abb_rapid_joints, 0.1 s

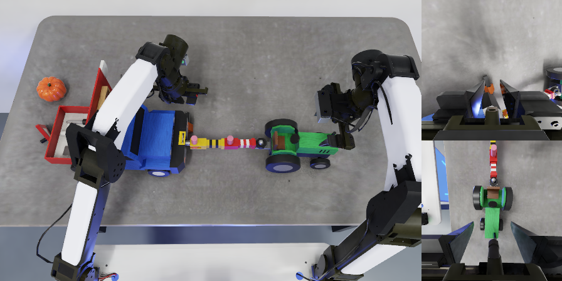R joints -5 101 97 -84 -16 -93, 333 -290 170, 1 26 -96, 100 -5 0, 80. L joints -24 142 138 -72 12 -11, 469 52 80, 9 -29 -95, -27 -93 25, 34. Camera 9 -5 835, 41 -1 -91, -1 -100 1
T_ROB_R: MoveAbsJ [-5.2,101.3,97.2,-84.0,-16.3,-93.3], vmax, fine, tool0;
T_ROB_R: g_MoveTo 80.4;
T_ROB_L: MoveAbsJ [-24.5,141.5,138.1,-72.4,12.4,-11.1], vmax, fine, tool0;
T_ROB_L: g_MoveTo 33.9;

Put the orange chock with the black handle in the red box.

T_ROB_R: g_MoveTo 80.5;
T_ROB_L: MoveAbsJ [-23.5,144.0,140.9,-75.5,13.4,-10.3], vmax, fine, tool0;
T_ROB_L: g_MoveTo 33.3;
